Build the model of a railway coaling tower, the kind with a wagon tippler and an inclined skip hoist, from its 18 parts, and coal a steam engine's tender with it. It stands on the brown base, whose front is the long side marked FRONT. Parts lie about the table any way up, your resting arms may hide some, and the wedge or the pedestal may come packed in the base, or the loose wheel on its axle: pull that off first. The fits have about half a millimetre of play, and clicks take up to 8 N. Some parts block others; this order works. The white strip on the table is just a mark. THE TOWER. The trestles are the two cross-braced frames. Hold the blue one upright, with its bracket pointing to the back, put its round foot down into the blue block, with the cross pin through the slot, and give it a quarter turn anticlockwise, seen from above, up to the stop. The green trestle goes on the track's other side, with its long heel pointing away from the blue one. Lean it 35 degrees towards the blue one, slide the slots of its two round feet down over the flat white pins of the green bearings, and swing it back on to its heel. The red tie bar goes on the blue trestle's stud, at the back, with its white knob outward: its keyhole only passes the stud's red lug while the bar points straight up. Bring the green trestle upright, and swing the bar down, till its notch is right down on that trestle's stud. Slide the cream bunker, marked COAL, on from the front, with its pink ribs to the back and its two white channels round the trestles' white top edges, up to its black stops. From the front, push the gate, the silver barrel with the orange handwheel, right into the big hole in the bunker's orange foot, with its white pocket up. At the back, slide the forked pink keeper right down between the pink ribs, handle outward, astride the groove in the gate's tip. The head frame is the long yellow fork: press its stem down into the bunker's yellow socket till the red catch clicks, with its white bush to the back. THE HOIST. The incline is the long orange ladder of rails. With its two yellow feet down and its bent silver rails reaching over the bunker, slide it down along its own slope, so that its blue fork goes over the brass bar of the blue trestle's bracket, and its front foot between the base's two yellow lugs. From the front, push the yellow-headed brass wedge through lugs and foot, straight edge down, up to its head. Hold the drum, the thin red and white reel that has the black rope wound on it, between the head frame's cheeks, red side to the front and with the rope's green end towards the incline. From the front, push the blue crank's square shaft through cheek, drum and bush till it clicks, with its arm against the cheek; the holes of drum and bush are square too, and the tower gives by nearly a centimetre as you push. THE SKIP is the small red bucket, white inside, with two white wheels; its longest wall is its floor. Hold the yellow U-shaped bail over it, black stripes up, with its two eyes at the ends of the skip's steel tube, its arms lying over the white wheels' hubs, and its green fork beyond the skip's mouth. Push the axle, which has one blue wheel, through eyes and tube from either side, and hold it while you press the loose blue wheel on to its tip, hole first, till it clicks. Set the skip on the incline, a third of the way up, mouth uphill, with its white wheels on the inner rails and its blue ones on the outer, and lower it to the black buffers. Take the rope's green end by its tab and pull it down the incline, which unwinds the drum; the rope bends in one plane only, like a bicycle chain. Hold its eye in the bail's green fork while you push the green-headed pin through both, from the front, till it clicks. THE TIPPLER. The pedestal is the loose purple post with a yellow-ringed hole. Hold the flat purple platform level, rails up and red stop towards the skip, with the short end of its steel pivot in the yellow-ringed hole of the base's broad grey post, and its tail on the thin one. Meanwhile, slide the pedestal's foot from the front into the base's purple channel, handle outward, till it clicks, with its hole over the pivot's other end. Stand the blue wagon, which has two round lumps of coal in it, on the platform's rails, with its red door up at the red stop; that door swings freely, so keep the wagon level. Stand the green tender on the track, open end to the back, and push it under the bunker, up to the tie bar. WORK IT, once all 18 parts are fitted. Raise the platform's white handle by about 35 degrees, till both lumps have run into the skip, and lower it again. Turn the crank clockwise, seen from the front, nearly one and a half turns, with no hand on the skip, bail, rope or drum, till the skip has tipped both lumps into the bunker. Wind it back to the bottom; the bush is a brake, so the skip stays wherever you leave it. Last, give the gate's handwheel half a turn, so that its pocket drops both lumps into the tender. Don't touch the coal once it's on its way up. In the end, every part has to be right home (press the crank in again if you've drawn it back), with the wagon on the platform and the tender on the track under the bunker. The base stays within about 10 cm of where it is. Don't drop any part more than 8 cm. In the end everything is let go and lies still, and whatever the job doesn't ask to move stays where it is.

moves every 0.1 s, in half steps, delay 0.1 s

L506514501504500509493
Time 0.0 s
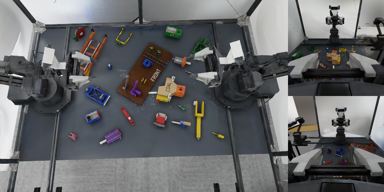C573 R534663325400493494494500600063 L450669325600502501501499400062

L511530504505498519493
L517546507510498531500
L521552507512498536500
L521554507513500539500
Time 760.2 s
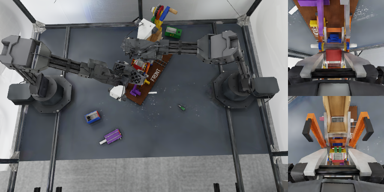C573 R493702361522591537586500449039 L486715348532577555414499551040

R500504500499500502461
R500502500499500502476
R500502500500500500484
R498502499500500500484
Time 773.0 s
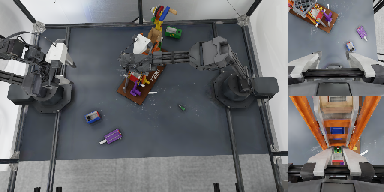C573 R488715353521591536586501449020 L427672321550586497495500400061

R500500500500500500514
hold
hold
hold
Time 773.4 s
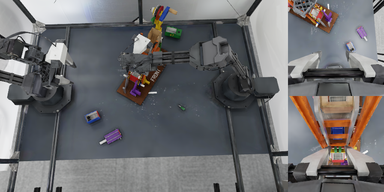C573 R488715353521591536586501449034 L427672321550586497495500400061

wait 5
R498480492
R493460484
R496460470492488498500
R502472455486474492500
R512488450482466492500
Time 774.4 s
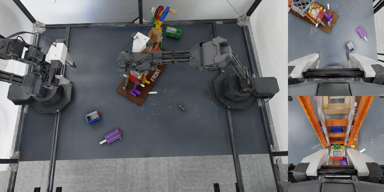C573 R488711350522591534588496453034 L427672321550586497495500400061

R517494452481462494500
R525498455479462493500
R529500457479462493500
R533502454478462494500
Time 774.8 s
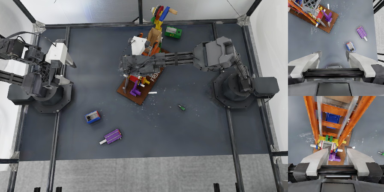C573 R491713344522593529595487472034 L427672321550586497495500400061

R534504452478462494500
R536504452478462494500
R539506451478462494500
R542506453477462496500
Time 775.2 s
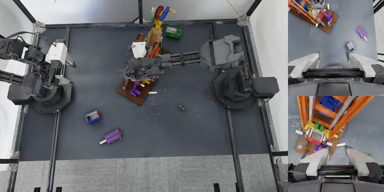C573 R498715336521596520598478500034 L427672321550586497495500400061

R545508452477462496500
R547508453476462498500
R548510451476462498500
R552512451476462498500
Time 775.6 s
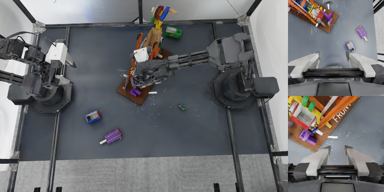C573 R506718329521597511594477526034 L427672321550586497495500400061

R554512452476462498500
R557512452477462501500
R560514454477462501500
R563516453475462500500
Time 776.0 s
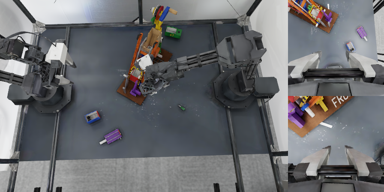C573 R515721322521598503584481550034 L427672321550586497495500400061

R567516455475464500500
R571518455477464501500
R571518455476464502500
R548512467483476502500
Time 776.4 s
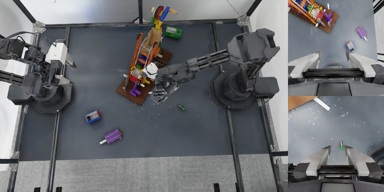C573 R527723316521598493570489570034 L427672321550586497495500400061

R543514472486480501500
R546516475486480501500
R547516474485480503500
R535512478487486502500
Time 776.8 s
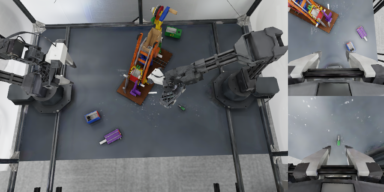C573 R534725312521597488561496579034 L427672321550586497495500400061

R526516482493492501500
R519520486496496500500
R516524488496496500500
R513522489496496500500
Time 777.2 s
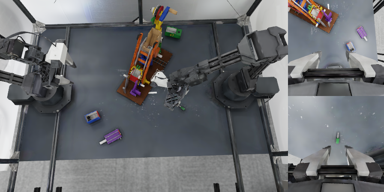C573 R537728311521597487558499581034 L427672321550586497495500400061

R513522489
R516524488
R514526487
R512522491
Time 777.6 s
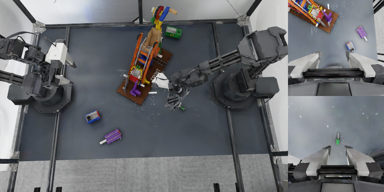C573 R537730310519597486558500581034 L427672321550586497495500400061

R511518492
R511514492497496496500
R509514491497498496500
R510512494
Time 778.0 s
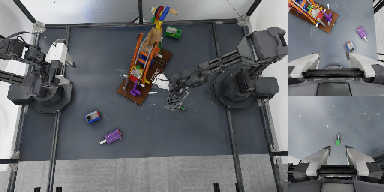C573 R538731310519597486558500582034 L427672321550586497495500400061

R507510495
R505506496
R504502497
hold
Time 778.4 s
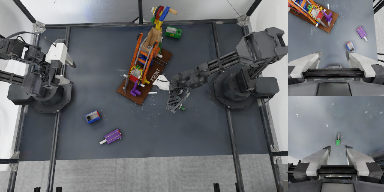C573 R539732309521597485557500582034 L427672321550586497495500400061

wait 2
R502500501499490502500
R503500499499480502500
R505498498500468504500
R508498498500462509500
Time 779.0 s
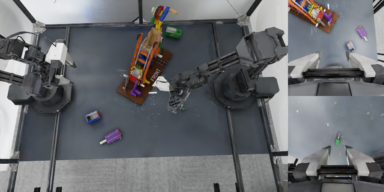C573 R539732309521597487548502588034 L427672321550586497495500400061

R508496498500458509500
R504492497500456512500
R504490497500458512500
R504490497500458512500
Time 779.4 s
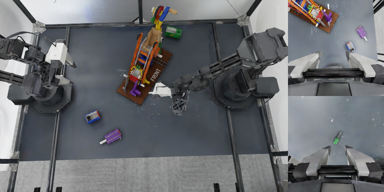C573 R541733308520598492522504597034 L427672321550586497495500400061

R503490499500458512500
R503490499500456509500
R501490498500456509500
R501490498500458509500
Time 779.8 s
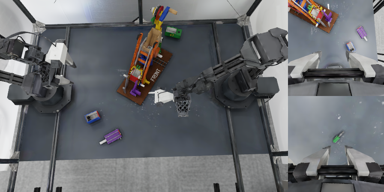C573 R542732308518598496494505600034 L427672321550586497495500400061

R501490498501458510500
R501490498501456510500
R504490497500456509500
R502490497500456509500
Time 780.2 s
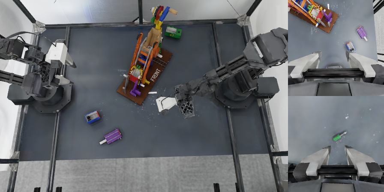C573 R543732308515599501467504594034 L427672321550586497495500400061

R501490498500458509500
R501490498502456508500
R501490498502456508500
R502492497501456507500
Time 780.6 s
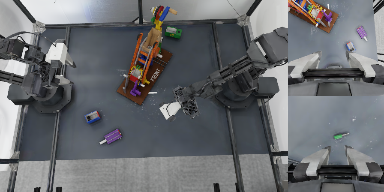C573 R544731307511599505442502581034 L427672321550586497495500400061

R502490497501458507500
R499490497502458508500
R501490498503458506500
R500490496502456505500
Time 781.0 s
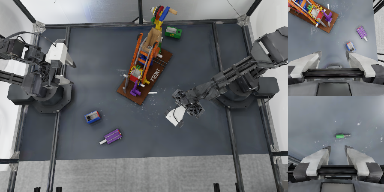C573 R545731307508599508424501565034 L427672321550586497495500400061

R502492497502456505500
R499492497503456506500
R499492497503456506500
R500490496504456505500
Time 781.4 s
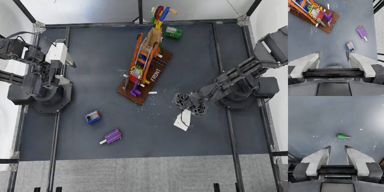C573 R546730306503599511407498537034 L427672321550586497495500400061

R500490496503458504500
R500490496504458505500
R501492498504458505500
R500492496504456505500
